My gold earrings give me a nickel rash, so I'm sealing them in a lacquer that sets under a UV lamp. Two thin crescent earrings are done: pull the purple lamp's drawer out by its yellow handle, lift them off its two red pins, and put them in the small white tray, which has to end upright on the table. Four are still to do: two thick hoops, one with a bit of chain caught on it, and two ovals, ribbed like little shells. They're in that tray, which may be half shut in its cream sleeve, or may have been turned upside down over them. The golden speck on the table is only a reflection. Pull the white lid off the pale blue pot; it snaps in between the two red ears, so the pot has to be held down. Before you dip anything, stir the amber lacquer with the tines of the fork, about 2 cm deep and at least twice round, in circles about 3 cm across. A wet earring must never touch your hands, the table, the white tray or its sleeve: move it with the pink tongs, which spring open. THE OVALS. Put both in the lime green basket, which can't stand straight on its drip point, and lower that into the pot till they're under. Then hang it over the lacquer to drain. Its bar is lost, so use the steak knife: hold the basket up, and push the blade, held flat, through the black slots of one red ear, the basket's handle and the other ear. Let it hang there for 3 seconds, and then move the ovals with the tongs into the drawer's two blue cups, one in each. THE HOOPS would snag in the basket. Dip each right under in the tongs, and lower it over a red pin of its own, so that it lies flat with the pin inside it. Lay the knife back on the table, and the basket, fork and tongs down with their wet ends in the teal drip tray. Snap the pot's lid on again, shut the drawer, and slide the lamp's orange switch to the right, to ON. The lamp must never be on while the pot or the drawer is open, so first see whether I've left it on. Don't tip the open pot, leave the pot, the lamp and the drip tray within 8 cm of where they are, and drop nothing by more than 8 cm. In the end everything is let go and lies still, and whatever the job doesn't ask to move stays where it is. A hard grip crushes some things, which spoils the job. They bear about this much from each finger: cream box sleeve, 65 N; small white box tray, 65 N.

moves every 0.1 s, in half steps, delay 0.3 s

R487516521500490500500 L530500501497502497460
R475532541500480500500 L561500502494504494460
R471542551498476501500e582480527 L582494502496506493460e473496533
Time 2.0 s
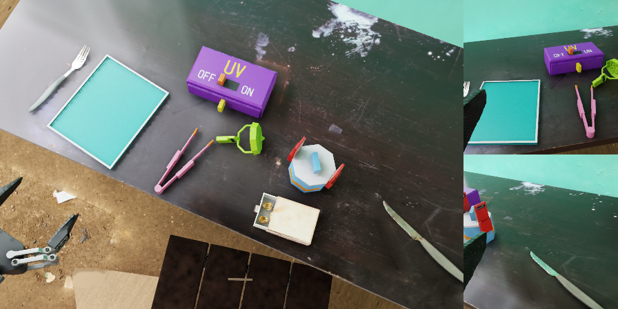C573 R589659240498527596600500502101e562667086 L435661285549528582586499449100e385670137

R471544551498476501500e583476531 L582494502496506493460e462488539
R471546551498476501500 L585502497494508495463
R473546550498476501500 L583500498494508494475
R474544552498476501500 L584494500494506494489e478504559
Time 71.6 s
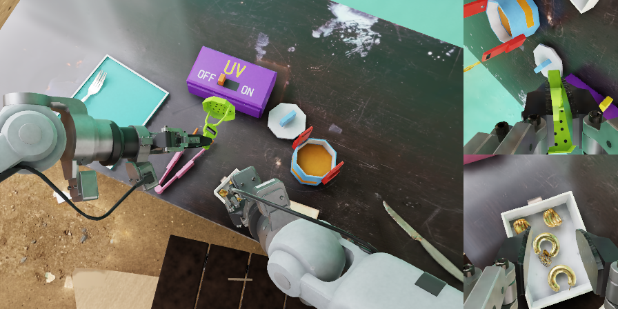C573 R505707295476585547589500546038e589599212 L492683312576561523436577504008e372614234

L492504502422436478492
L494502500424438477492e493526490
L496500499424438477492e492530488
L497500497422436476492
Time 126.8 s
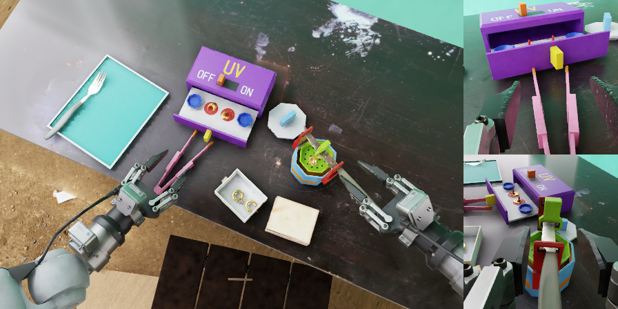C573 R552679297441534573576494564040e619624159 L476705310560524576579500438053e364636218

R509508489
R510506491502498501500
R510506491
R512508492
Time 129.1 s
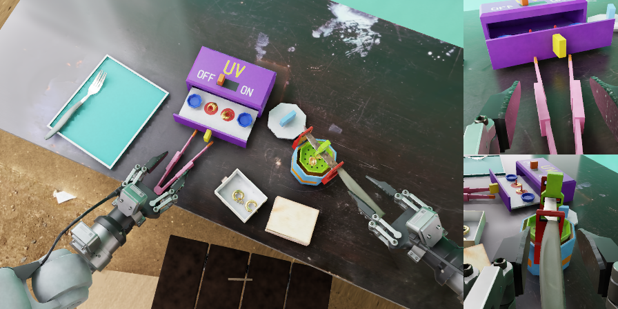C573 R555683292439532573575494566040e619626155 L475710311560524577579500439053e366638218

L503518497
L501512498
L503506497500500500478e500510492
L504502499500500500478e500510492
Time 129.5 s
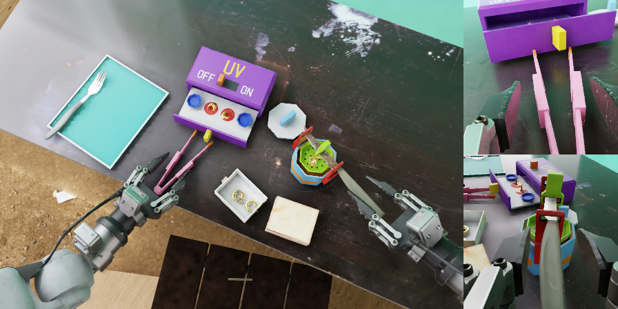C573 R555683292439532573575494566040e619626155 L475712311560524577579500439053e367639218

L504500499499500498484
L504500499499502498495
hold
hold
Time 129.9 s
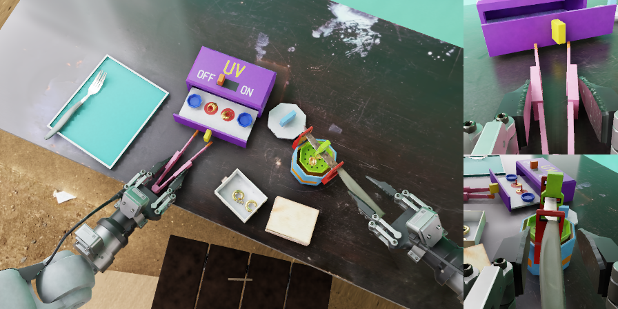C573 R555683292439532573575494566040e619626155 L475713310559524577579500439035e367641218

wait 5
L499480490
L497458478
L500436485493504511500
L506424500486512521500
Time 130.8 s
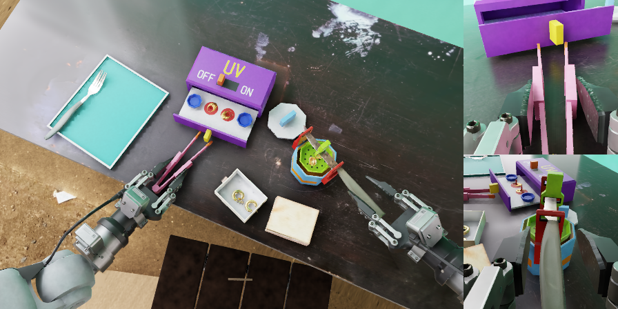C573 R555683292439532573575494566040e619626155 L476713310560524576578499438033e366640217

L511410515486516521500
L512418519484516524500
L514434525483516526500
L516436533484516524500
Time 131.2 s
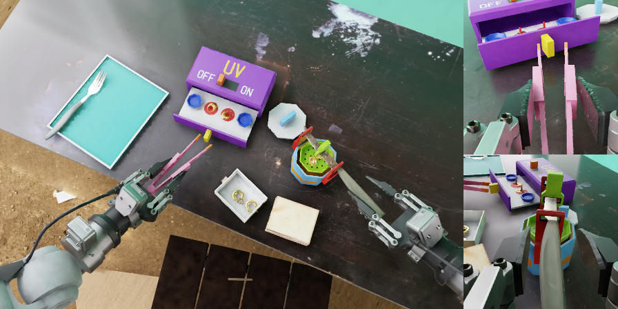C573 R555683292439532573575494566040e619626155 L476704308561537570575502434033e362631216

L515450543484514524500e524500537
L519462549483514526500e537506553
L523472556482514524500
L523476562484514524500
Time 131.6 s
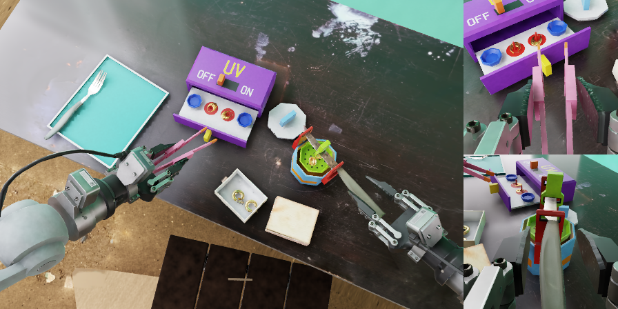C573 R555683292439532573575494566040e619626155 L478695311559559556566505425033e362624219

L510484547492506515500
L508490541493504512500e539444553
L505504532488508516500e548410561
L508494539491510517500
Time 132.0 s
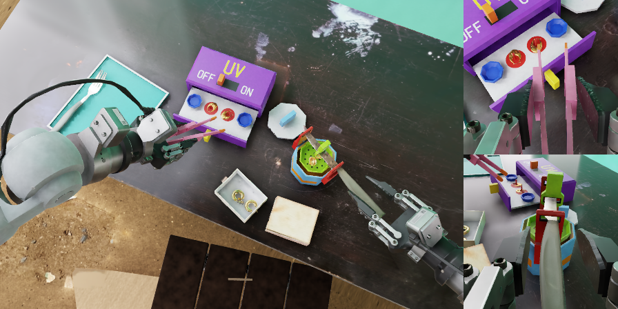C573 R555683292439532573575494566040e619626155 L483690320553574541557505418033e371624232

L498494536494504514500
L497506524497502509500e533456526
L496514514498502507500
L495516512498502507500
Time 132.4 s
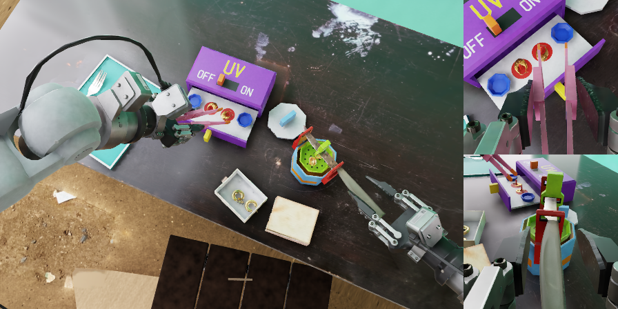C573 R555683292439532573575494566040e619626155 L486690325548582532552503414033e380612242

L499514511497502505500
L501512510497502505500e526466515
L499514509e528458517
L495508510499502504500
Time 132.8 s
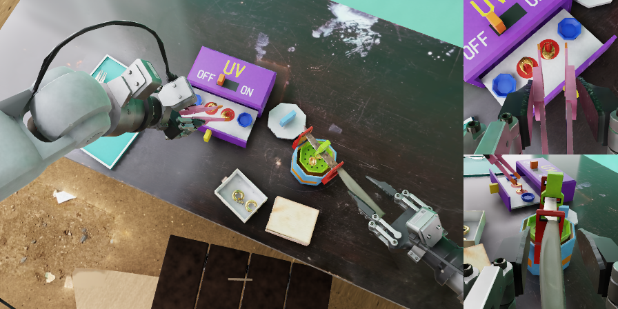C573 R555683292439532573575494566040e619626155 L486692328545584529550504413033e385607246

L492504507
L495500504
hold
hold
